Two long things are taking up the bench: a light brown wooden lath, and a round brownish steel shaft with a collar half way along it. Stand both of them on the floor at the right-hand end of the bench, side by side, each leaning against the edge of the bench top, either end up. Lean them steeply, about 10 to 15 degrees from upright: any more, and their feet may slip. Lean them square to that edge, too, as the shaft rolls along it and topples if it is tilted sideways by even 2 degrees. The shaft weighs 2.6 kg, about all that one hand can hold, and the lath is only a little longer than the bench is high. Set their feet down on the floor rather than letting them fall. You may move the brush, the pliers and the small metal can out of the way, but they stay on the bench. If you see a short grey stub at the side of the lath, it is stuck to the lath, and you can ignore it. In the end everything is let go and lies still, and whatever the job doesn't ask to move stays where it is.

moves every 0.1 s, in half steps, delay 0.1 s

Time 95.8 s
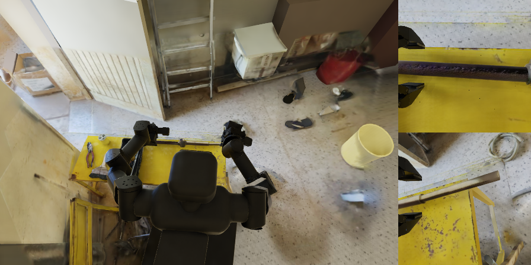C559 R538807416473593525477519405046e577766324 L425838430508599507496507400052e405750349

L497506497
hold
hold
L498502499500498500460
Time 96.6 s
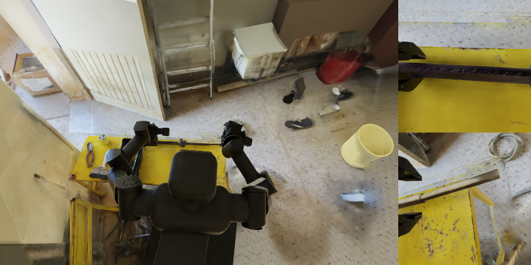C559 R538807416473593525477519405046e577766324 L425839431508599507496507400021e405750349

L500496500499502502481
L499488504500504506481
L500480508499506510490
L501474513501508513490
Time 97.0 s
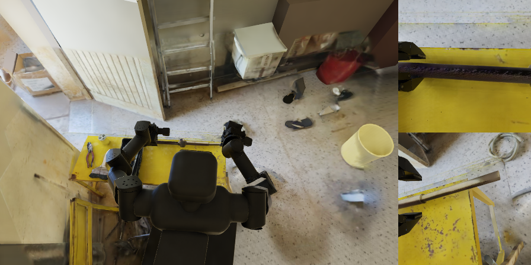C559 R538807416473593525477519405046e577766324 L425838431505600507495508400021e405750349

L500470515500508515490
L501470519501506511490
L502472523500506506490
L504470524503504505490
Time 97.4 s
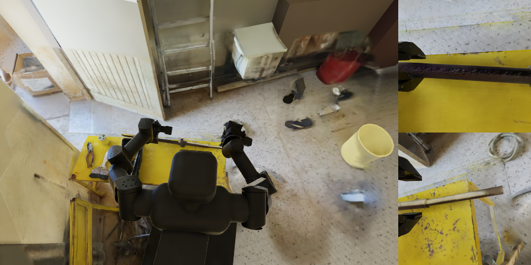C559 R538807416473593525477519405046e577766324 L425833433497600507489507401021e406748351

L507460529507504504490
L514442531519506505490
L521428529529506508490
L534420518539508509490
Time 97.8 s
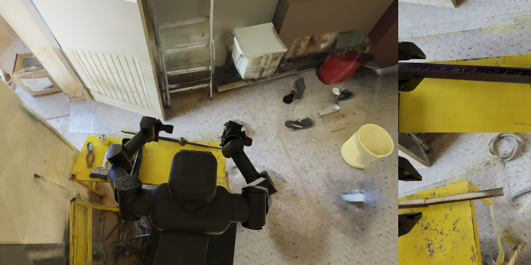C559 R538807416473593525477519405046e577766324 L426827436493599513486512402021e405747351

L545418510548510507490
L555418505552512506490
L560420502552514506490
L563422499552516506490
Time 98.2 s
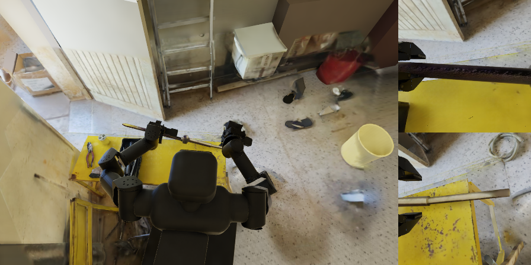C559 R538807416473593525477519405046e577766324 L432814437487589544478540411020e396749343

L563424497553518504490
L563428497550522499490
L564432495549528497490
L563434497545532496490
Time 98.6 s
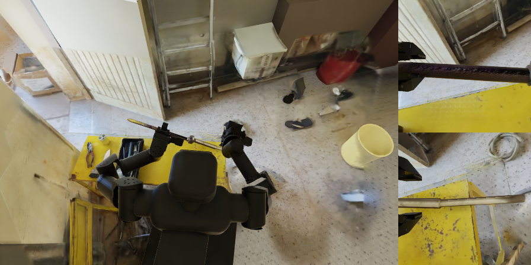C559 R538807416473593525477519405046e577766324 L444803435494570571466566433020e393751336

L561436496543536493490e475504464
L561438496539540494490e474496468
L559440496537540496490
L556440501536540498490
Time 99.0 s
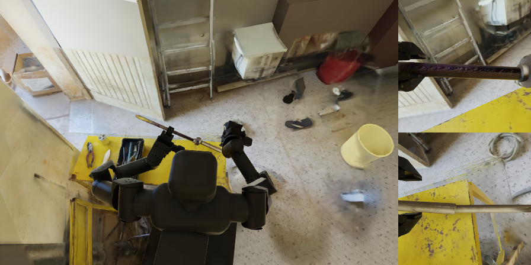C559 R538807416473593525477519405046e577766324 L458796431518550585454580462020e387751330

L556444499537542502490
L559450498536542504490
L558452500538540506490
L555454503541534509490
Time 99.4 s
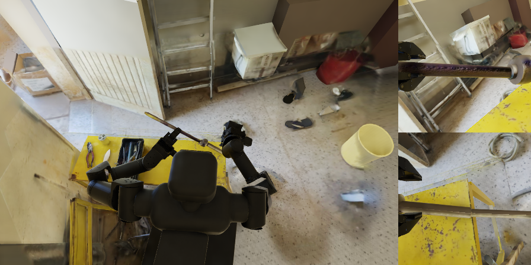C559 R538807416473593525477519405046e577766324 L471791428544532584446584496020e384749328

L555456505543530510490
L559462504545530510490
L560468502547528511490
L557472503547528509490
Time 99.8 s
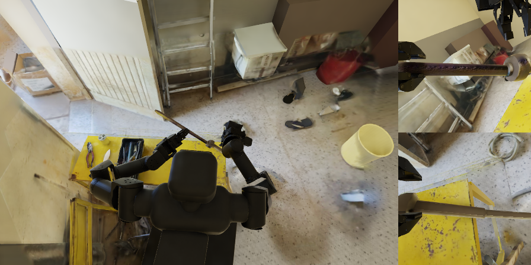C559 R538807416473593525477519405046e577766324 L484787426563514576444576533021e387750331

L555474505545528508490
L545476510539522509490
L538474513535520508490e533514517
L522472517528514504490e523512513
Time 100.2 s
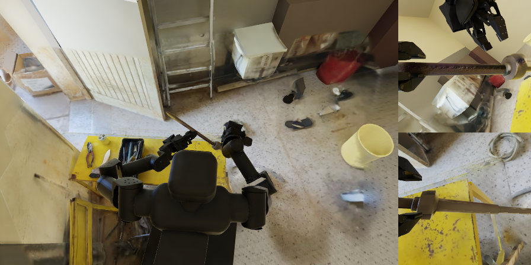C559 R538807416473593525477519405046e577766324 L497787422578501563449559563021e394754335

L509470521519506499490
L496468524513498497490
L492464523509496496490
L490464522507496496490
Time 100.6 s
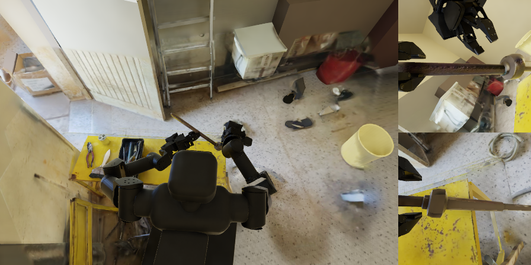C559 R538807416473593525477519405046e577766324 L501788422582498557452552571021e397756336

L490464522507496496490
L490464522508494494490
L490464522508494494490
L490464522507496496490
L490464522507496496490
L490464522507496496490
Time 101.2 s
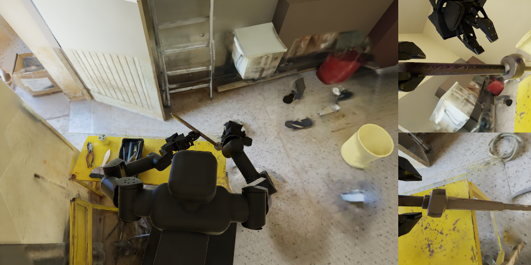C559 R538807416473593525477519405046e577766324 L501788422582498557452552571021e397756336

L488464522507496496490
L488464522507496496490
R492504500502504501500 L490464522508496494490
R483506501502506501500 L490464522508496494490
R461516499499510502500e484498514 L490464522507494496490
R448522502499514502500e475498522 L490462522507494496490
R445526505498512499500 L490462520508496494490
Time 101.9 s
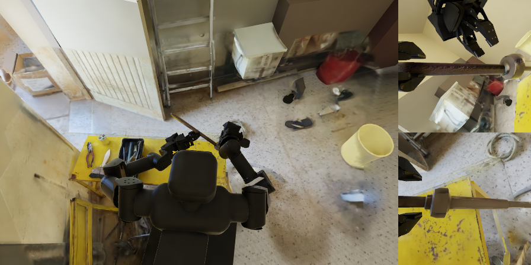C559 R534809417474593528470520407046e574767325 L501788422582499557452552570021e397756336

R447530510499508502500 L488464522508496494490
R459532512 L488464522507496496490
R470534512e484494519 L490464522507494496490
R479524509e497488520 L490464522507494496490
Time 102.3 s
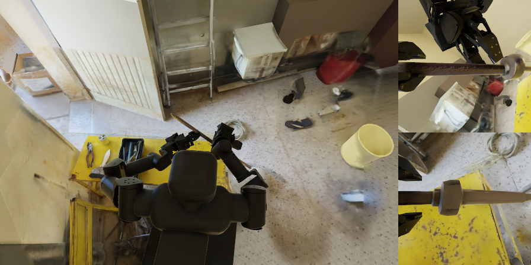C559 R525815419475592529465519408046e567767328 L501788422582498557452552571021e397756336

R492512508 L490464522508496494490
R498506506 L488464522508496494490
R498504501 L488464522507496496490
R494500498 L490462522507494496490
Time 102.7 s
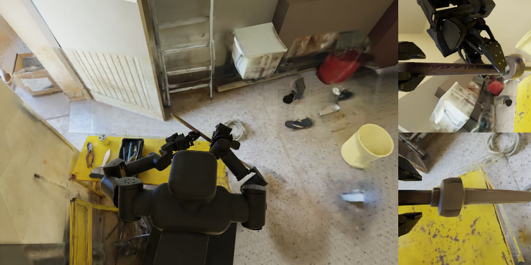C559 R523818420475592529465519408046e567766330 L501788422582498557452552571021e397756336

R496500499 L490462522507494496490
L490462522508496494490
L490464522508496494490
L490464522508496494490
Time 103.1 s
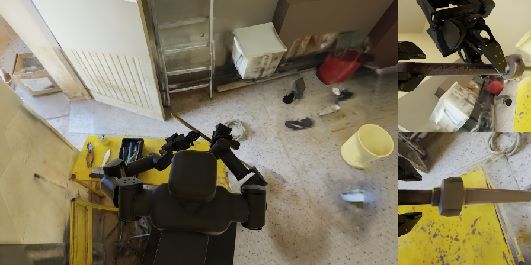C559 R523818420475592529465519408046e567766331 L501788422582499557452553570021e397756336

L490462522507496496490
L490462522507496496490
R498500499500500500460 L490462522507494496490
R498500499500500500460 L490462522508494494490
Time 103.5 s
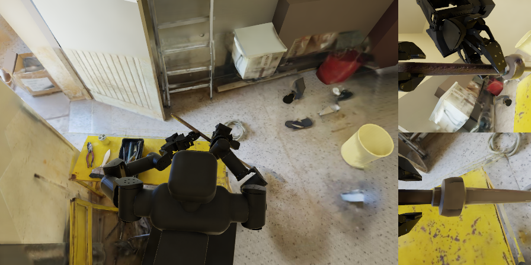C559 R523817420475592529465519408041e567766331 L501788422582499557452553570021e397756336

R498500499500500500465 L488460522508496494490
R499498502501500498479 L488460520508496494490
R502498501500500500479e514492508 L493458519509496496490
R504498501501500504479e520492503 L497458518509496498490
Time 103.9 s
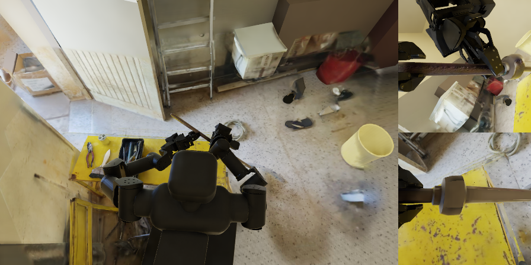C559 R523818420475592529465519408022e567766330 L501788422582499557452553570021e397755337

R511494499502498507490 L508452515510496503490
R515490498504498509490 L517446513510494507490
R521486500504498516490 L527442507511494511490
R525480501505498520490 L531442507511494513490
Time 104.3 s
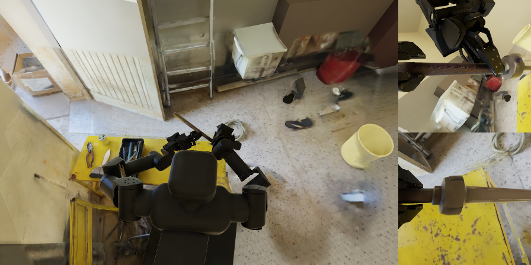C559 R524816420470590530465518408022e572766329 L504786421581503558447548570021e397754338

R531476500506500522490 L541442503510496517490
R537472502508500523490 L548444501509496519490
R542470505510498524490 L554448500509496521490
R545468508510498524490 L556452499507496521490
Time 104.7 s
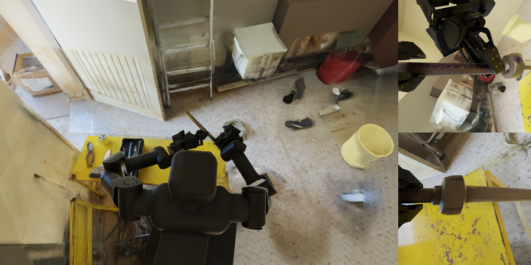C559 R529814419455583531464515408022e577767322 L514780419579514560440537571021e399751343

R550468508511498522490 L563454497507496519490
R554468509511500522490 L568460496508496517490
R559474504509500521490 L572466493508496517490
R562478501507498519490e500510471 L575470492506496516490
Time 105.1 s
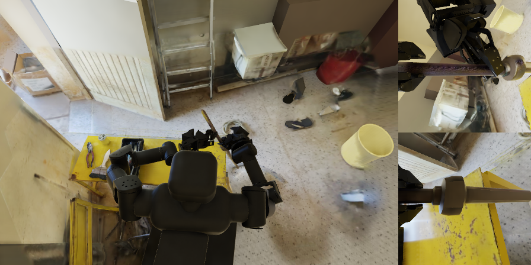C559 R536811417441574533464512407022e582768315 L528776416574525562433525570021e407749350

R564488495508498517490e492514471 L575480485506496514490e568506525
R562494492508502517490 L571486484505498512490e570510517
R554506486506502514490 L561500482504498509490
R550514483505502512490e492510477 L555508480504498507490
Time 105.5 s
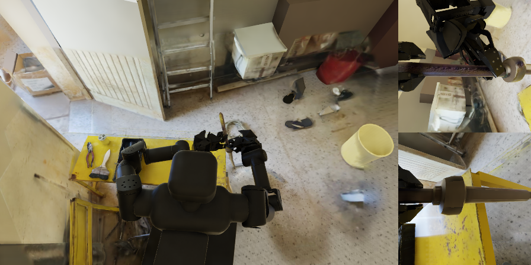C559 R546813413432565532465509407022e582770309 L543776411570533563430515570020e420750355

R540526482504502509490e481514480 L543520479503498505490
R532536482504504509490 L533530478503500505490
R526544482504504507490 L525538478
R523546484505504505490 L522540479504500501490
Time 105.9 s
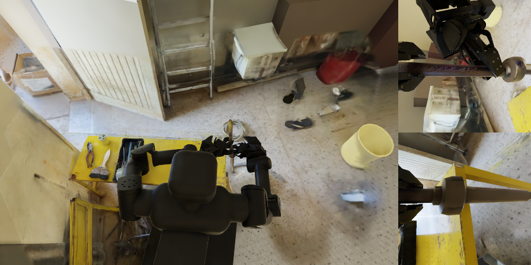C559 R552821408428561533464508407022e580772305 L551785405568537563430510570020e428753355

R520548487503504503490e480510497 L517542482
R517550490503506503490e477510502 L514544485503500497490
R511550497503506503490 L508544492503502497490
R510552501503504503490 L504546495
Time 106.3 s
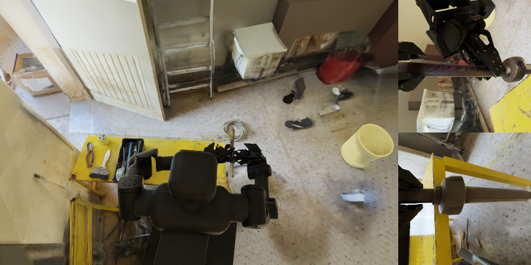C559 R554834403427559534462507408022e577773304 L553797400569538562430509571020e432758351

R507546506504504501490 L501540502
R505542512504504499490 L500536506
R504530516 L497526510504500495490
R503522518 L497516512
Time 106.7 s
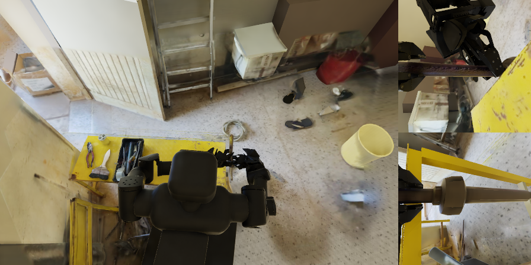C559 R554846401428559536461507408022e576773308 L553809398569538561432509572020e434762347

R505508518e491496526 L499502512
R505500518504504501490e491498518 L501494511
R507490519506504502490 L503484511
R510486517506504502490 L505480512
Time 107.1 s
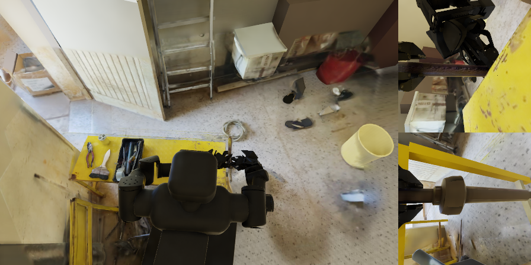C559 R553851401428559535461507408022e574772312 L552814398570538561432509573020e434763346

R512482518 L505476512
R510482517 L505476512
R510482517 L505476512
R510484517 L505478512
R510484517 L505478512
R510482517 L505478512
R509482519 L505476512
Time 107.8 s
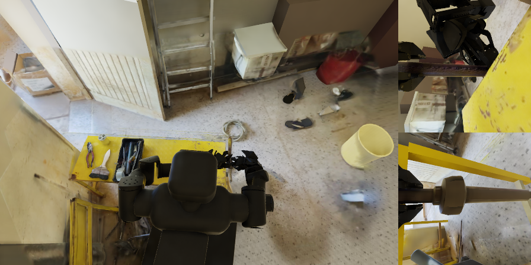C559 R553851401428559536460507409022e574772312 L552814398570538561432509573020e434763345

R509482519 L505476512
R508484517 L503478511
R508484517 L503478511
R508486517 L503482511
R508488517504502499490 L501484511
R506494514503502497490 L499490510502498494490
R507502512 L497496510500498492490
R505506512501502496490 L495500509500500492490
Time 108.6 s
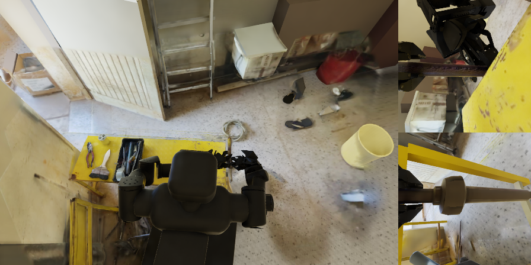C559 R553852401428560536460507409022e574772312 L552815399570537561432510573020e434763345

R503506511 L495502511500500492490
R503504513501502496490 L495500511500498494490
R503502513 L493498510502498494490
R497502510502500499490 L490500507
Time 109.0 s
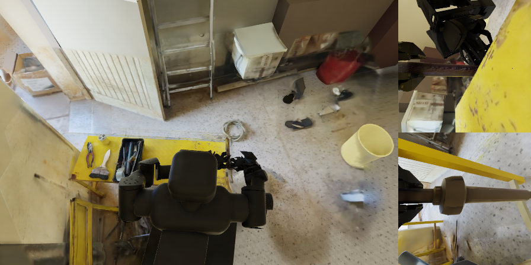C559 R552856401430562535460507409022e573772314 L550819399571537560433512573020e434765343

R494502507502500499490 L486500504500498494490
R491504504501500498490 L485502502
R490508499499500496490 L485506500499500498490
R494506498 L490506499
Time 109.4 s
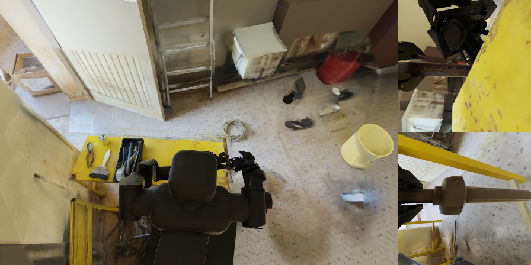C559 R550857401431563535461508408022e572772315 L547820399572535560432514572020e432766342

R497504497 L493504496
R499504498 L497502497
R501504498e511498499 L499502496
Re511496499 L501502496
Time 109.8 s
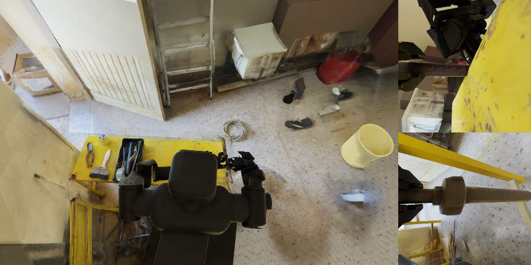C559 R549857401431563535460508409022e572773314 L546821399572535560433514572020e431766342

R503504497
R503502497 L501502496
R503502497 L501502498
R502502499 L501502498
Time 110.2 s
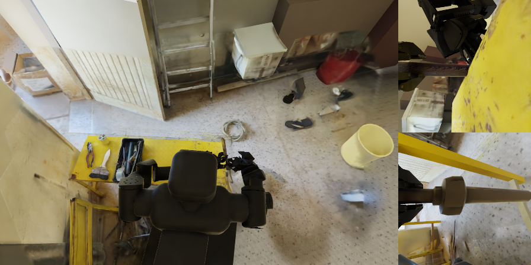C559 R549857401431563535460508409022e573772314 L546821399572535560433514572020e431766342

R502502499 L499502498
R501502498
R501504496
R503502497498500499522 L501502496498500499528
R503502497498500499522 L499502496498500499528
R502502499500500500519 L499502498500500500524
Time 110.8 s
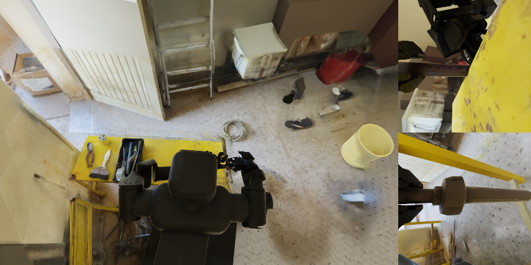C559 R549857401431564535460508409037e573772313 L546820399572534560433515572040e431766342

R502502499500500500506 L497506497499500502508
L497508497
L497508497
L497510497
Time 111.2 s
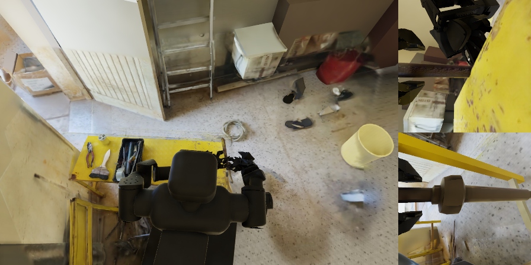C559 R549858401431564535460508409042e573772313 L546820399572534560433514572047e431766342

L497510497
L497506497
L497506497
L497506497
L499506498
L499506498
L499508498
L499508498
L499506498
L499506498
L499506498
L499506498
L499506498
L499506498
L499504498
L499504498
L501502498
hold
R505496497 L492498492
R510492494 L485496487
R520482489 L472486475
R528474483 L463476463
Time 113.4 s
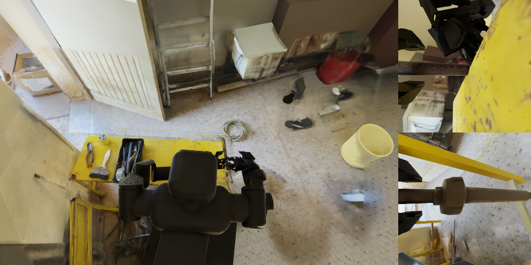C559 R550856401431564535460508408042e574772312 L544819398572535560432514572047e427765342

R534466481 L457464455
R537460479 L455454452
R539454480 L466462464
R537452479 L482470476
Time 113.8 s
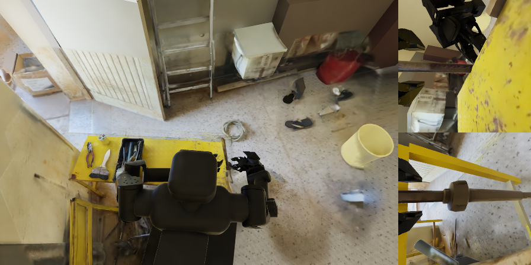C559 R557849397431564535460507408042e578773304 L534813390571536560432515572047e416763340

R528464483 L491482489
R520476489e495504480 L497492497
R508490492e490506491
R502496501
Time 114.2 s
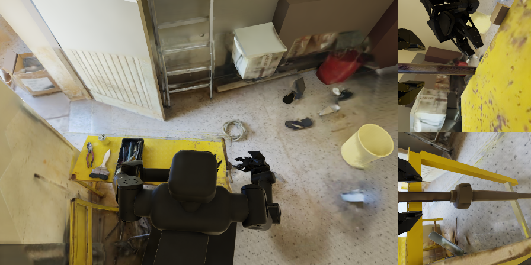C559 R562842394432564535461508408042e580773298 L533810387572535560433515572047e412762340

hold
hold
hold
hold
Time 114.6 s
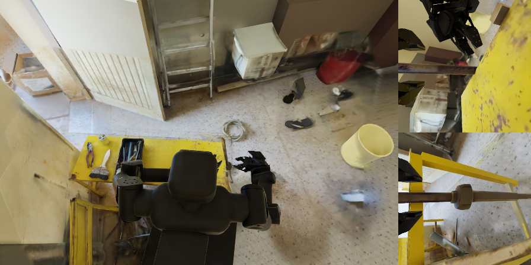C559 R562842395431564535460508409042e579773298 L533810388572535560433515572047e412762340

hold
hold
hold
hold
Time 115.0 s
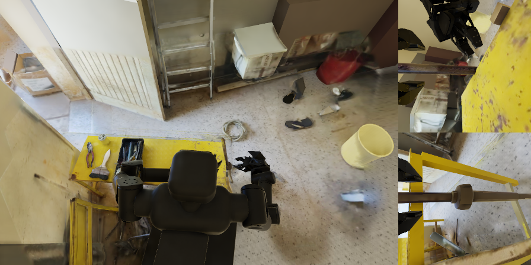C559 R562842394431564535460508409042e579773298 L533810388572535560433515572047e412762340

hold
hold
hold
hold
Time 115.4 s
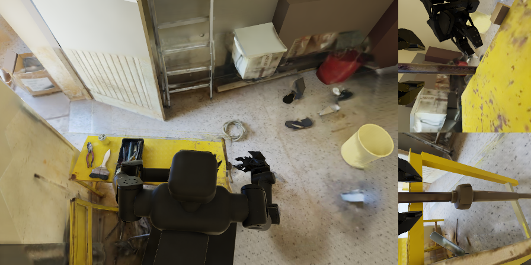C559 R562842394431564535460508409042e579773298 L533810388572535560433515572047e412762340

done
